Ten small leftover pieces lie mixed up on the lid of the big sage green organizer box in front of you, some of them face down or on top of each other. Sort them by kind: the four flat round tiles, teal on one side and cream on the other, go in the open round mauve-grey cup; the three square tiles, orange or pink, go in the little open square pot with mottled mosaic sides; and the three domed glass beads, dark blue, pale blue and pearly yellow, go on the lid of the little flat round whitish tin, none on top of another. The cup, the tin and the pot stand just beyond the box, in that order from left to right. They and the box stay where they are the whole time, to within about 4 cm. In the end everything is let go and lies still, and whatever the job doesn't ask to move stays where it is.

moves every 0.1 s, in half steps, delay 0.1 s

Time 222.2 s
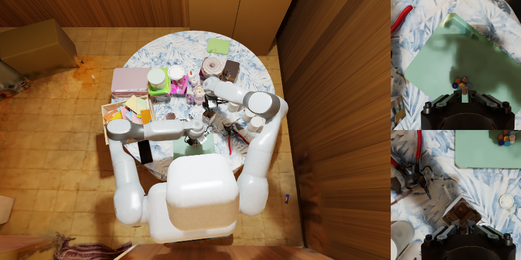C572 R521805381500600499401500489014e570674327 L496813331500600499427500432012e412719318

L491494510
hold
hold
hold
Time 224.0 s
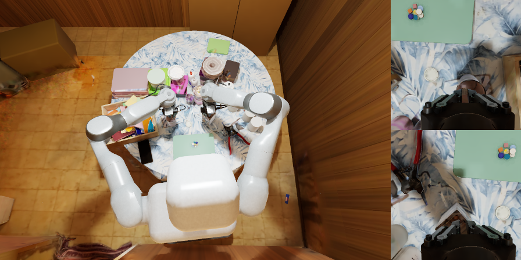C572 R517807371501600500402501480014e570672326 L461807372501600500401501488012e399703313

R455522387500472502500 L487574511
R455522385498470500500e478488501 L500580496
R455522385498470500500e470494506 L500572498
R458524395500470500500 L500552500
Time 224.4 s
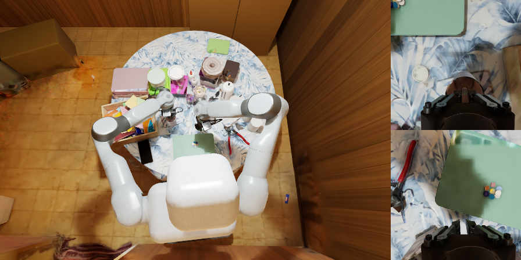C572 R508812349501600500408500461014e568670326 L458821375501600500400501490012e401710314

R460524395498468500500 L500540500
R472532426498480500500 L500520502500498500514e514498507
R485538455498494500500 L500510500500498502505e512490507
R495526480e501532512
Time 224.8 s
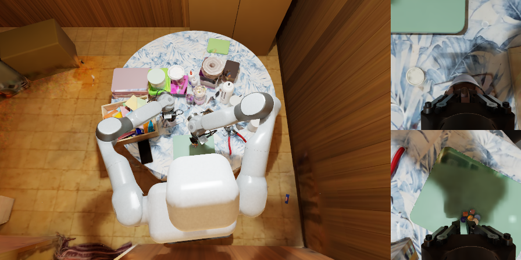C572 R501817334500600500416500446014e563672328 L458828375501600500401501489017e403713315

R501514490e510522507
R498504496
hold
hold
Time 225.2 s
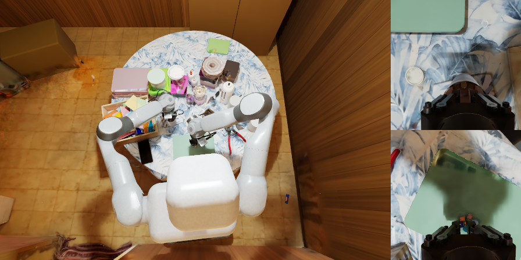C572 R501819332501600500416500446014e563675329 L458828375500600500401500489018e404712315

hold
R498512500 L500484500
R498520500 L500470500
R498524500 L502446502
R500524498e510532509 L502432502
R500518498e514530507 L502422504
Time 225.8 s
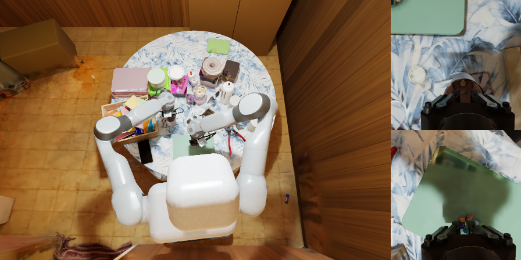C572 R500822332501600500416501446014e563678330 L458820375499600500401499489018e403708315

R498510496 L502424500
R498504500500500502493 L502442500
R500504502500500500493 L504458500
L500480498
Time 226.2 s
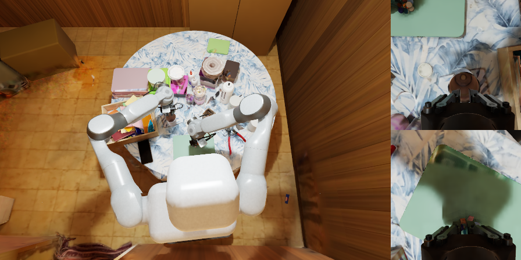C572 R500824332500600500416500446010e564681331 L458807375500600500401500489018e400701314

Re508508500 L500492500
R500492498e512504499
R500482498
R502454504
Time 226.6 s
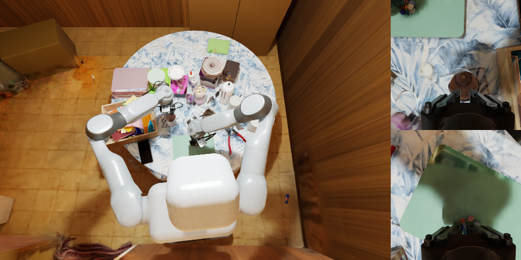C572 R500824331501600499416500446009e565681331 L458805375500600500401500489018e400700313

R503430514 Le504486502
R504440528 Le506484502
R508458535
R507480522
